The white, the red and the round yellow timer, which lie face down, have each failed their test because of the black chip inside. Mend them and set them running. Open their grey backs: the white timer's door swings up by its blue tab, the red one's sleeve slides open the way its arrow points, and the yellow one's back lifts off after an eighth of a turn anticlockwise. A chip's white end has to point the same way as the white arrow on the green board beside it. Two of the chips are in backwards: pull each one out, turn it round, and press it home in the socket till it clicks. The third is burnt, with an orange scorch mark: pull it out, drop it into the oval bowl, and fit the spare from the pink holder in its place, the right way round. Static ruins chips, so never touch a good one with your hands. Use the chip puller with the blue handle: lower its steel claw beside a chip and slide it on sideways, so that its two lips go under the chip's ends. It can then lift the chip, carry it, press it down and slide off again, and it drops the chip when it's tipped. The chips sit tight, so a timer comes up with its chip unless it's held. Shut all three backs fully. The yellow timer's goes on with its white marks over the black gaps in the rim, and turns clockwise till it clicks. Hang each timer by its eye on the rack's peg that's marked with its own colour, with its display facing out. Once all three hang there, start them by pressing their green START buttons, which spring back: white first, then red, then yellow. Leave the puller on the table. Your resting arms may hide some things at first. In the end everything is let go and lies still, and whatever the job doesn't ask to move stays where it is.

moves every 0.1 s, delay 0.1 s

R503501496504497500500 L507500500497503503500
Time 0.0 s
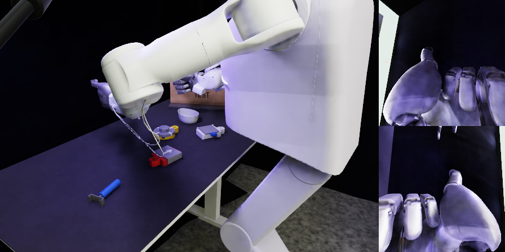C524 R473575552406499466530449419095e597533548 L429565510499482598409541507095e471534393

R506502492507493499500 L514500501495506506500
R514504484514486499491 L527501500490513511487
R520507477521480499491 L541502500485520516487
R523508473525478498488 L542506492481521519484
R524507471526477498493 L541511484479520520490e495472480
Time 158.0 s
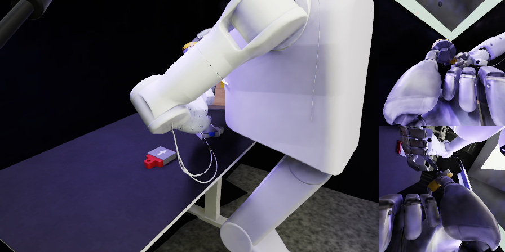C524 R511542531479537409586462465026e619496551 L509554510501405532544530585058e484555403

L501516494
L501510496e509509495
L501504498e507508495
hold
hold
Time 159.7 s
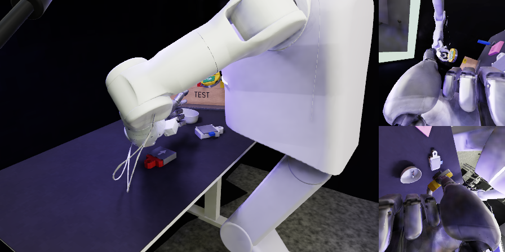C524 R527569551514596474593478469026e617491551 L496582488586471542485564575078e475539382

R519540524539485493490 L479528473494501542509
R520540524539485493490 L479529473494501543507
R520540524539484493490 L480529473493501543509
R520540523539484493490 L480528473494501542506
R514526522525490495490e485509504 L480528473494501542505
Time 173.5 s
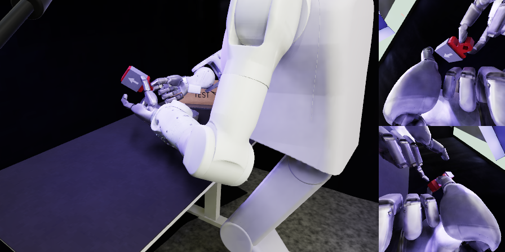C524 R464571499435486425558427464027e580530545 L457568487478440577436568535093e514569372

L499503495
Le505502501
Le505502501
hold
hold
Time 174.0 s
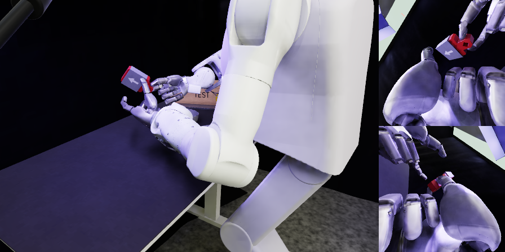C524 R464571499435486425558427464027e580530545 L456569485478440577436568535093e516569371

hold
R503500503 L504504502497502504500
R505501506 L508507504495505508500
R510506517507493497490 L517514507490511518500
R515510526515485494490 L524520510485516526500
R517512537524478493490 L526523511482518529500
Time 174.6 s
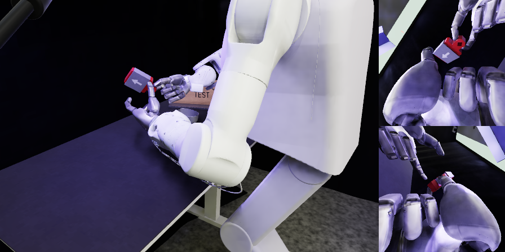C524 R467572504441494419558428463027e582527547 L462573488499447585427558536093e511567370

R519513540529473493490 L528523511482519531500e477488499
R523508543531473496490 L528524512482520531500e478488502
R526505542532474498490 L528524512481520531500
R528501544534476501490 L528523512481519531500
R531499544535477503490 L528524512482519531500
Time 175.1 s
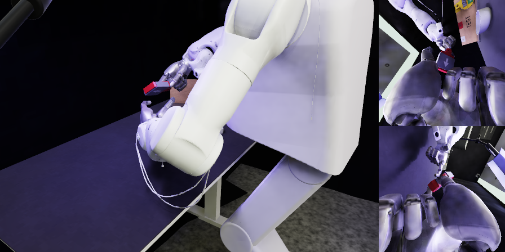C524 R480578525486548413573446458027e581511549 L478586494551494586418526551093e498559370

R533497545536480504490 L528523512482519531500
R534496544537482504490 L528523512482519531500
R532498543538484503490 L528523513482519531500
R531501541539485503490 L528522514482519531500
R528506540540486501490 L529522514482520531500
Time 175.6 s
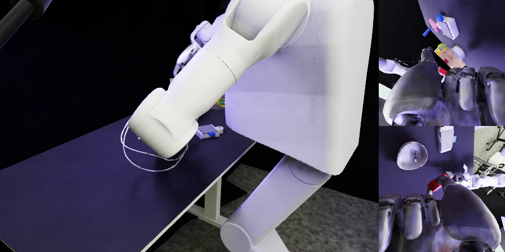C524 R498578549506594465590480461027e589495551 L494600500563555555433502574093e487554379

R525510538539487498490 L529522513483520531500
R521516535539488495490 L526519512485517527500
R518522533539489493490 L523515512487514523500
R513527529538488489490 L515510508491510515500e494495528
R511530526538489485490 L509506505495506509500e496495518
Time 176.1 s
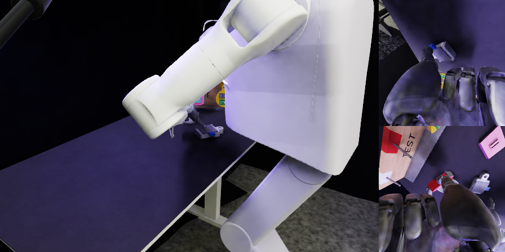C524 R511588571516586548597494478027e590488549 L508611506535592515461500592093e482552396

R508521524523493490490 L503503502498502505500
R505510523508496496490 L502500502
R503503517503499499490
R502501510
R501501505
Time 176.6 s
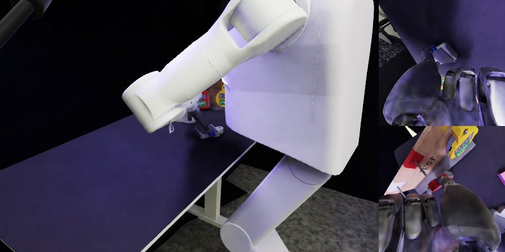C524 R514594581520572566598489483027e581490547 L509612507532594513463500593093e481551399

hold
hold
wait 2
R501500505500499500490 L499502499
R502500511500498500490 L498504498
R503500515 L498509498
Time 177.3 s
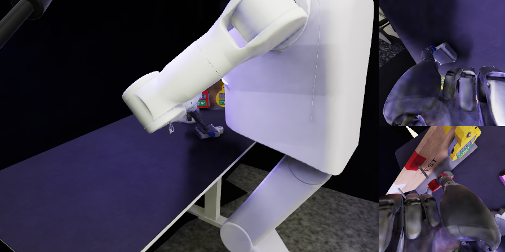C524 R514594584519572567598489484027e582491548 L509613507531594513463500593093e481551400

R503500516 L499513499
R503500516 L501513500
R503500516 L501512500
R503500516 L501506500
R503500516
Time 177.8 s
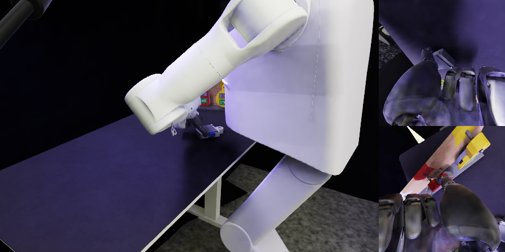C524 R515594591518572567598489484027e583491548 L508618506531594513463500593093e482553400

R502501509
R501501502
hold
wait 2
R500502501 L500504500
R500504501 L500508501500500499500
